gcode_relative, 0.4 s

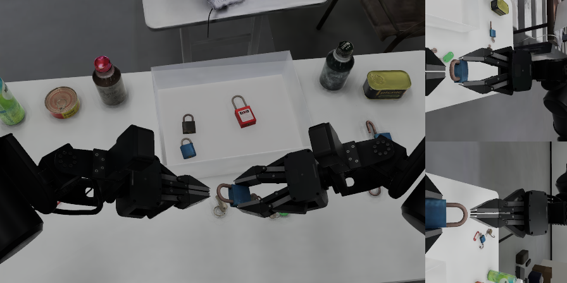R 387 -26 236, 3 91 -41, 100 -2 1, 35. L 388 51 258, -1 -86 -52, -100 3 -2, 2. Camera 142 55 870, 48 -5 -88, -11 -99 0

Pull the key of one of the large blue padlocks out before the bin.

T1 G91 G1 X-0.2 Y6.9 Z-0.8 A15.7 B-0.4 C0.2 S22.8
T2 G91 G1 X0.1 Y-0.7 Z-20.9 A-19.1 B0.5 C-0.4 S35.8
